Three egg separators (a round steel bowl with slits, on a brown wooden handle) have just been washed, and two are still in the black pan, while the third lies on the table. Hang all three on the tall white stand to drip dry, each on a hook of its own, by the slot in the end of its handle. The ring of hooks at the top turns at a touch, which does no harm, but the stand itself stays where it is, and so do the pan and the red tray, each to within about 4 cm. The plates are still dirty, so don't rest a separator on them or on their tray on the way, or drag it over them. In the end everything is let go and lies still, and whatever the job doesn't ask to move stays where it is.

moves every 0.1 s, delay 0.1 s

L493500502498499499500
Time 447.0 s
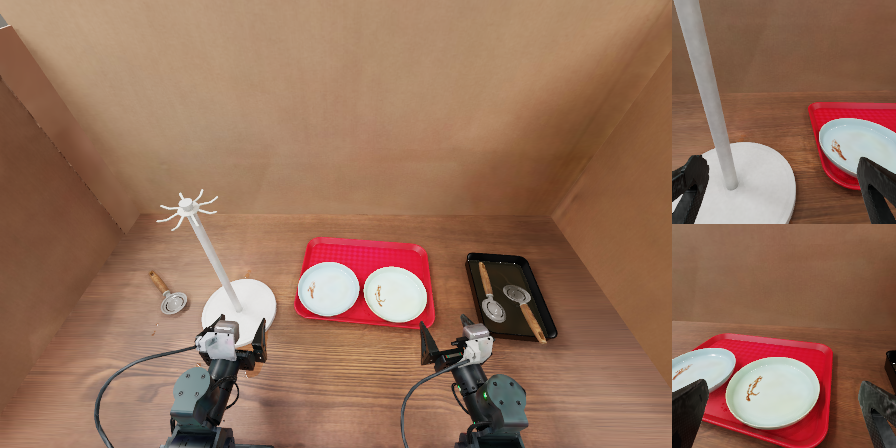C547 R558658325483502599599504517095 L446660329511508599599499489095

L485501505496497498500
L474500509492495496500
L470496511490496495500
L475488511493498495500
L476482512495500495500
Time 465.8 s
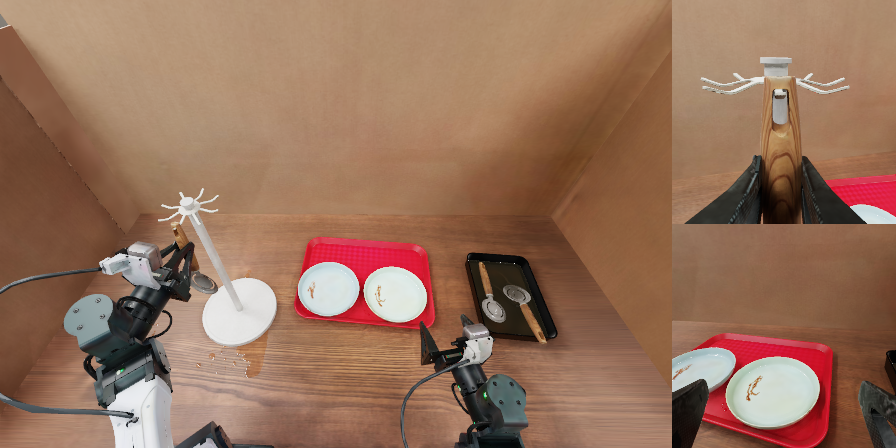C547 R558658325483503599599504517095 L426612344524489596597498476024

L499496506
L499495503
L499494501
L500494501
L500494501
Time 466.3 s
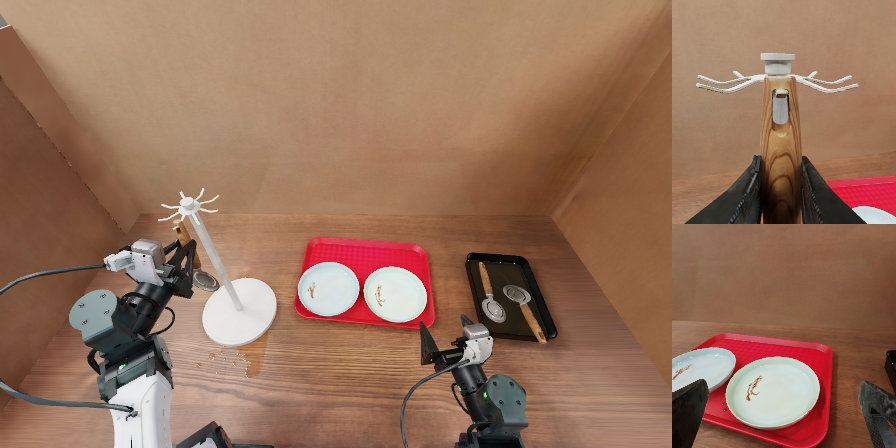C547 R558658325483503599599504517095 L426612346524489597597498476024

L500495500
L500495499
L500497499
L500498499
L500499500
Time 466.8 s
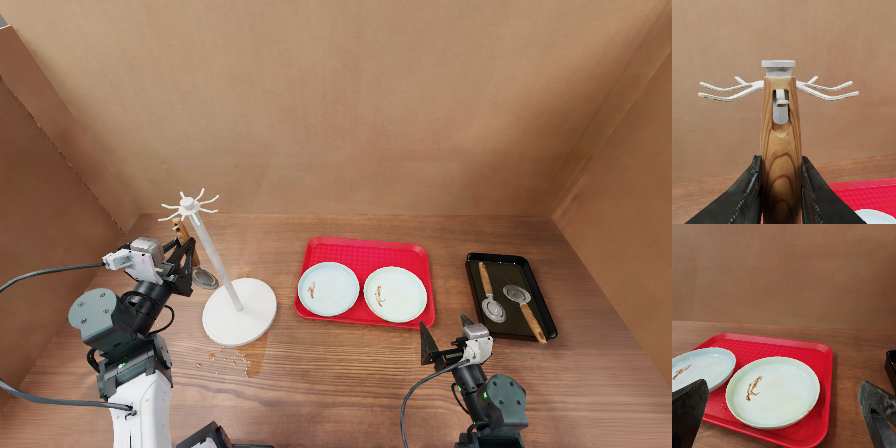C547 R558658325483503599599504517095 L426611346523488597597499477024

hold
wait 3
R504499505497500500500 L500500500500500499514
R509498509494501499500 L500500500500500499509
R517495518489501499500 L500501496
R522483524488501498500 L499502492
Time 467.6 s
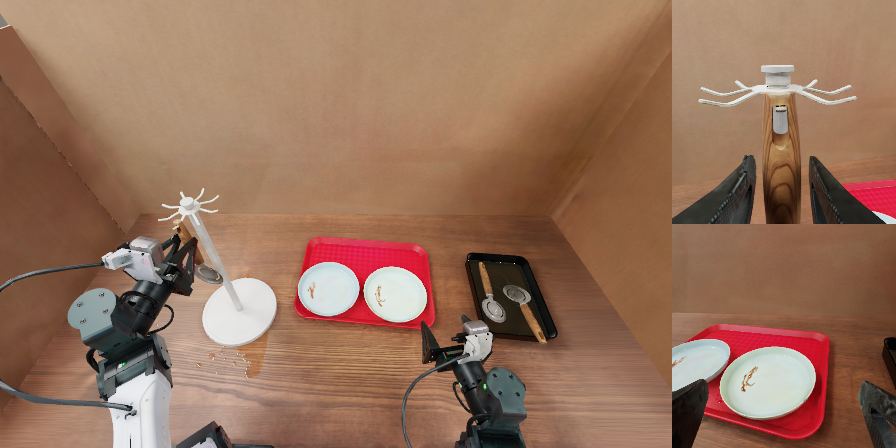C547 R560661327485511598599505514095 L426610346523487596597500477034

R515480520492499498500 L501502491
R514480521492497497500 L500503484
R519480524490498497500 L500506478498501498500
R519479524490499497500 L500509479497502498500
R520481525490499496500 L498514479496501497500
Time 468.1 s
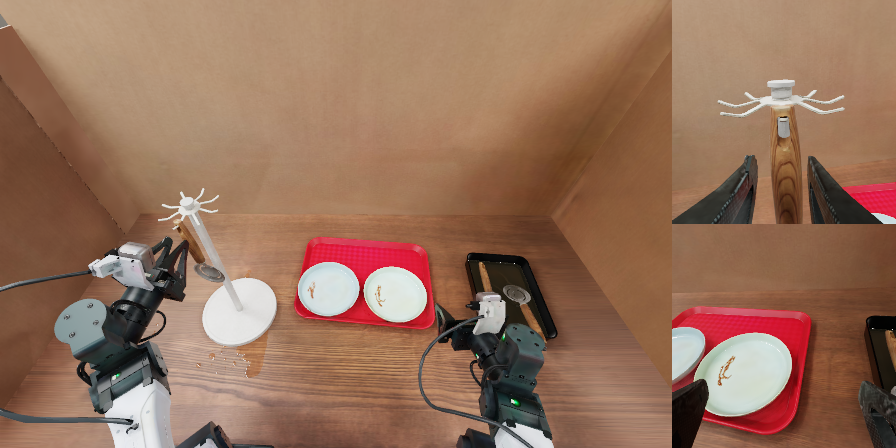C547 R570659336488533594599509509095 L425607341521484597598503479033

R523481527488499496500 L493519479494499495500
R522479526491500496500 L493520482494499495500
R524479527491500495500 L487520485493495495500
R526481528489500495500 L480522487491491494500
R526482527490501495500 L479518489493490496500
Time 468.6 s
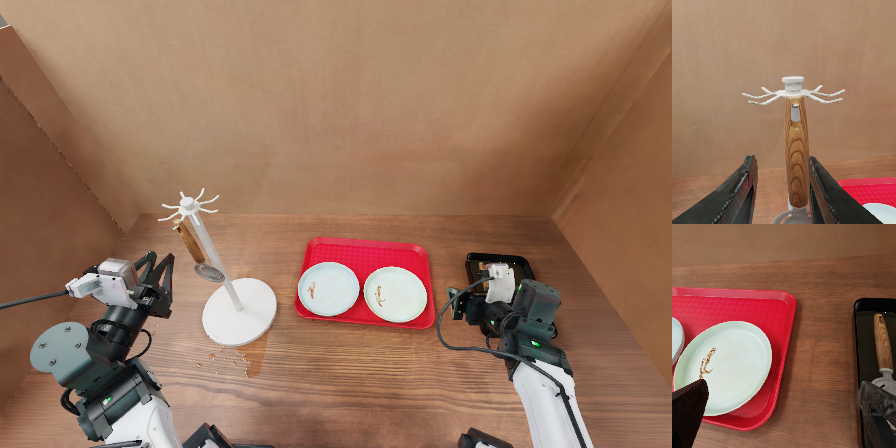C547 R579657345489554583599511506095 L420608333514488598599501486033

R528481528490501494500 L477511488495488500500
R531482529488502494500 L473507487494486501500
R529483527490502494500 L476505489495487502500
R531489528488503494500 L474502488495486504500
R533494529485503494500 L470504487494483503500
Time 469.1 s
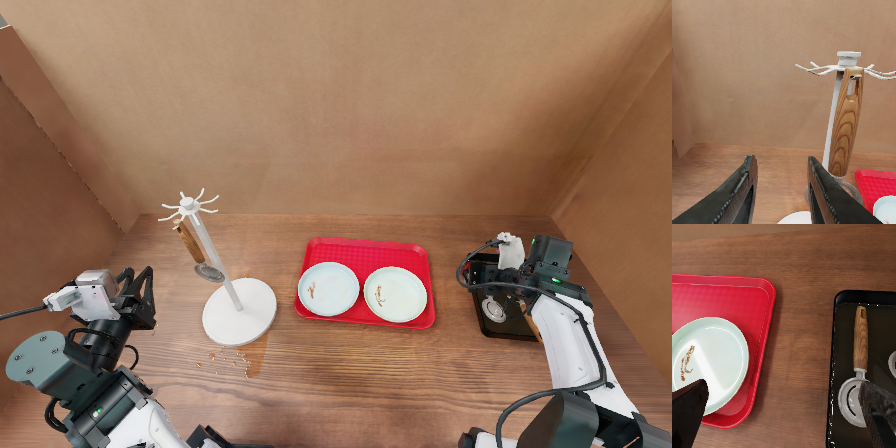C547 R588654355490572569599511503095 L410612329497497600600497503033

R529494525490503494500 L475504490495486502500
R527505522489503493486 L480504493496489502500
R526514519486503494486 L482506494497490501500
R523513518488503494493 L485506495497492500500
R522521517487503494488 L490505496498495500500
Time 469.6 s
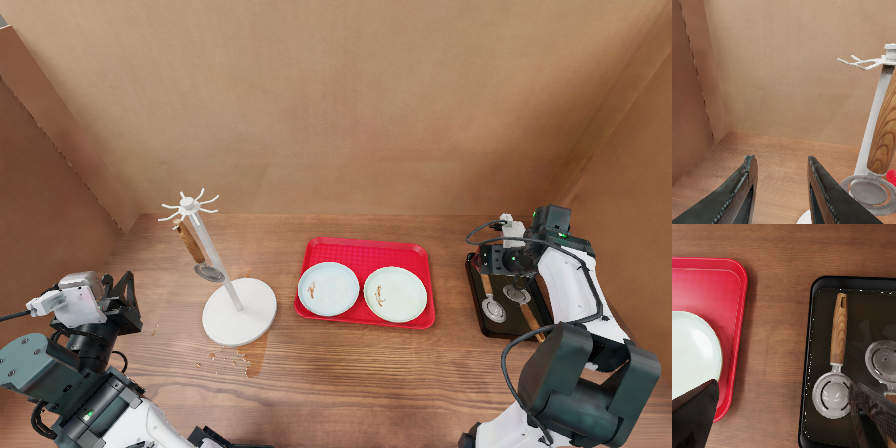C547 R598660364493587549600509498081 L402612325481501598598500519033

R521522517486502494488 L493505498498497500500
R520519518488502495494 L495504499
R520524517486502495487 L496504499
R520524517485502495487 L497504499
R519521518487502494494 L498504499
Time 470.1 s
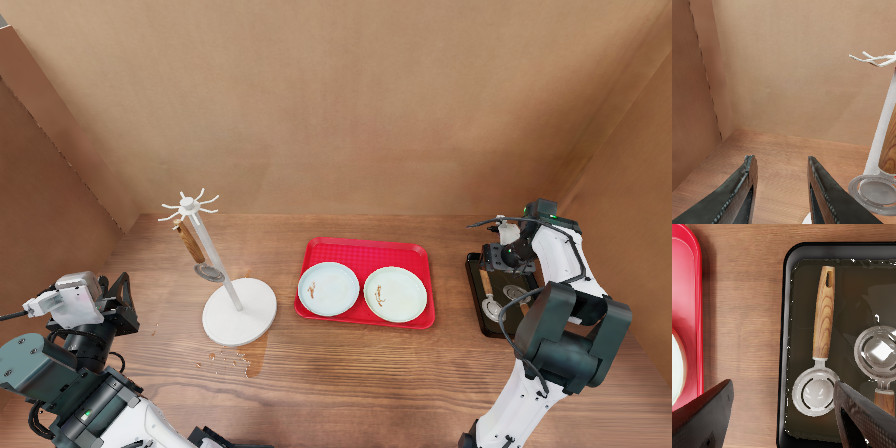C547 R605669368496595531600507494060 L401612325479502598598501520033

R516520516489502495489 L498503499
R513516514490501495489 L499502499
R511512514492501496494 L500502500
R509511512494501496500
R507510510495501496500
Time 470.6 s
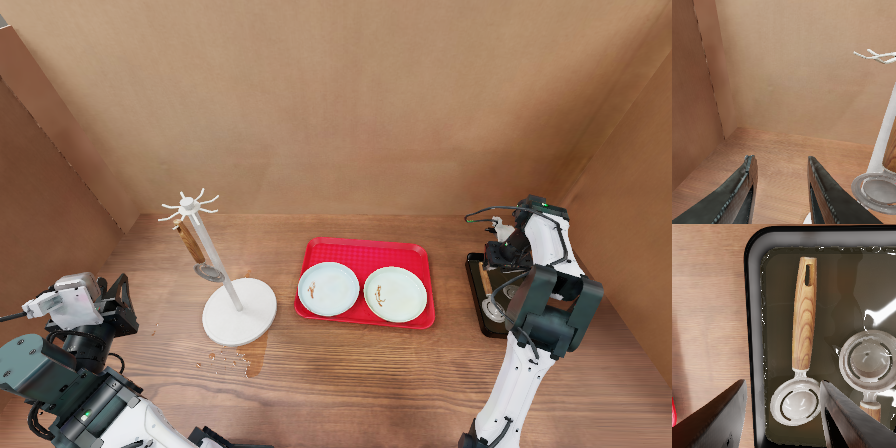C547 R610678373498599514600503491046 L400613325478503598598501522033

R505507508496501497500
R504506508497501497500
R504506507497501498500
R503506507496501498500
R503508507496501498500
